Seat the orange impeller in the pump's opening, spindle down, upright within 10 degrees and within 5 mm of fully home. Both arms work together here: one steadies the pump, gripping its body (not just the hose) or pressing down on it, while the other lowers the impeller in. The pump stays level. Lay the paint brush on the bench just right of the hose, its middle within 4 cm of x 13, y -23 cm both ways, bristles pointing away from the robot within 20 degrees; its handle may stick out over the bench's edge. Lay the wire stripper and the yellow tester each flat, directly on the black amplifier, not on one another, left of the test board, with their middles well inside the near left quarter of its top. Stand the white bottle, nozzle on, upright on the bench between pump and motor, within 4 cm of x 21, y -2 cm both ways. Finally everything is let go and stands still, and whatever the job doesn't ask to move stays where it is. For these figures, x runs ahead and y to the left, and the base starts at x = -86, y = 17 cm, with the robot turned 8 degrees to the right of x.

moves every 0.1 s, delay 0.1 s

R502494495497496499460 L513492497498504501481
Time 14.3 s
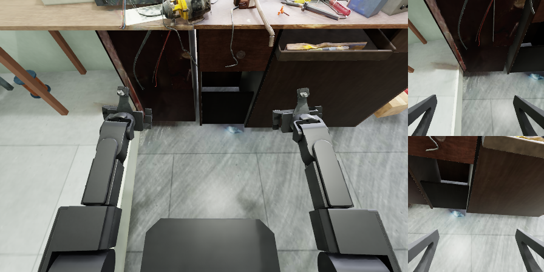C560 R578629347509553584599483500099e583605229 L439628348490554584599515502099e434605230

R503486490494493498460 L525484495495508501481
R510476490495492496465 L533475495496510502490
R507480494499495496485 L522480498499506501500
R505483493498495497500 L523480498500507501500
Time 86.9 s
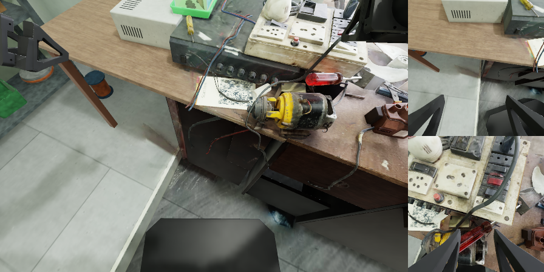C560 R572551331505581558600500490043e631512273 L428555326521574564595500469079e367504240

R531505494499510500500
R539507494499513500500
R540509496499514500500
R542509499499516500500
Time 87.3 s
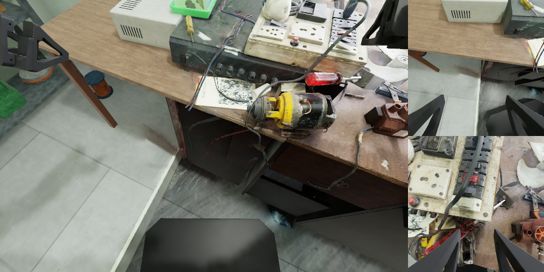C560 R582553329512581557598501478043e635513267 L428555326521574564595500469079e367504239

R540508499499515500500
R541508499499515500500
R542509499499516500500
R541508498499516500500
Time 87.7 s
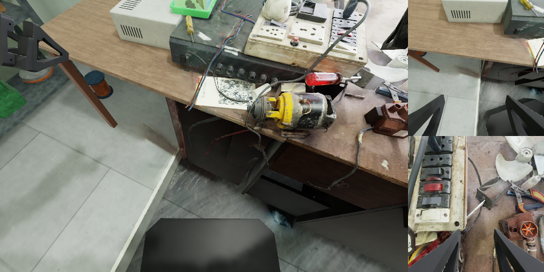C560 R595557329521582553592501461043e638514262 L428555326521574564595500469079e367504239

R541508498498516500500
R543508498499516500500
R542508498499515500500
R540512500498515500500
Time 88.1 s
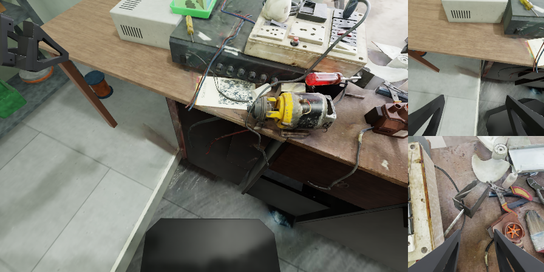C560 R610561329531584545581501442043e639516258 L428555326521574564595500469079e367504239

R540513505499515500500
R538515505499514500500
R535518508499513500500
R532519512499512500500
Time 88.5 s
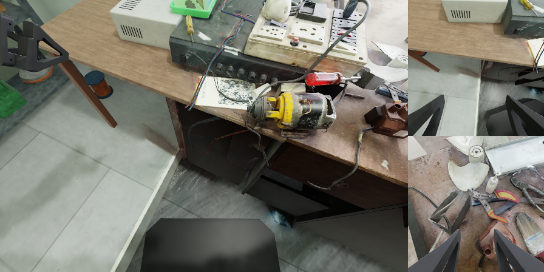C560 R622566331538584539571501430043e640520257 L428555326521574564595500469079e367504239

R529520513499511500500
R519515511499508501500
R517513508499507501500
R517510509500506500500e497514504
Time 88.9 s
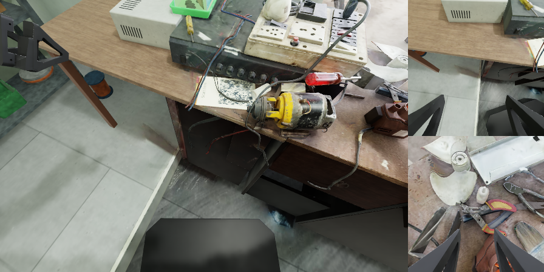C560 R632572336542584534562501421043e639525258 L428555326521574564595500469079e367504239

R515512507500506500500e497515504
R512511505500505500500
R510507504499503500500
R509504504500503500500
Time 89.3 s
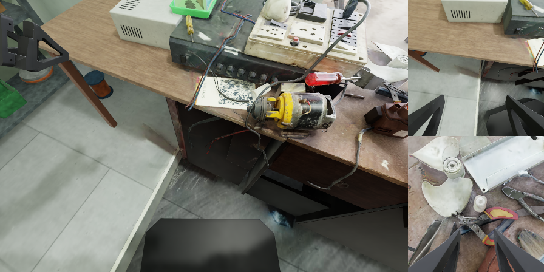C560 R637576338544585531557501418043e638529260 L428555326521574564595500469079e367504239

R507505503500503500500
R505506503
R506505503499502500500
R507505503499503500500
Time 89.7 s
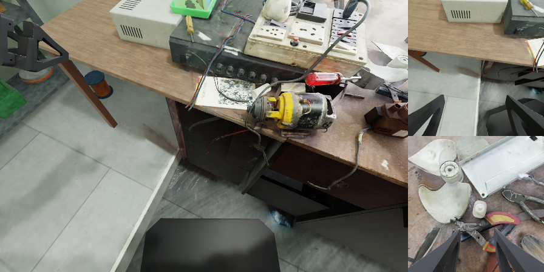C560 R639578340545585529554501416043e637530261 L428555326521574564595500469079e367504239

R505503502
R502501501
hold
hold
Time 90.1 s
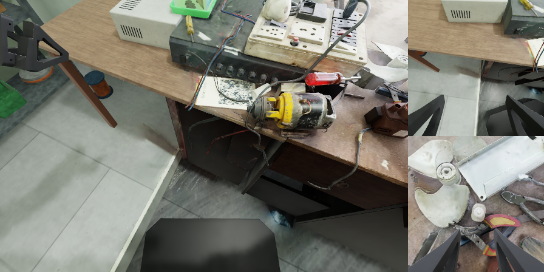C560 R640579340545585528552500415043e636532262 L428555326521574564595500469079e367504239

hold
R506511503500504500500
R511520505500508500500
R510525504499508501500
R506515502499505501500
R507509501500503500500
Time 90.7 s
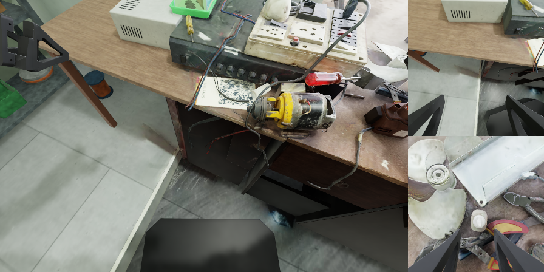C560 R643586342547585524546500411043e634536265 L428555326521574564595500469079e367504239

R507509502
R504513501
R503511501499501501500
R503507502
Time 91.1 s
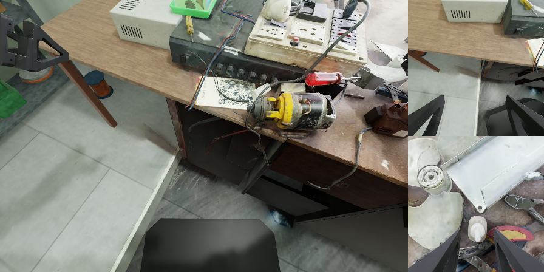C560 R646590343548585524544500410043e634539265 L428555326521574564595500469079e367504239

R503504501
R502506500e497509500
R503507501e497510500
R503509500
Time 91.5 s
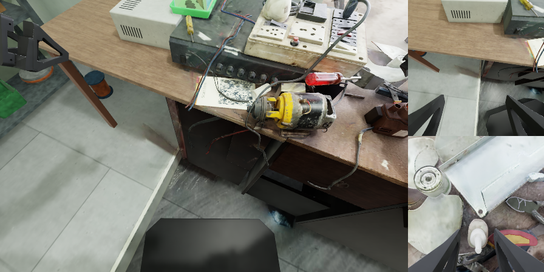C560 R647592344548585524544501410043e633541265 L428555326521574564595500469079e367504239

R502505500
hold
hold
hold
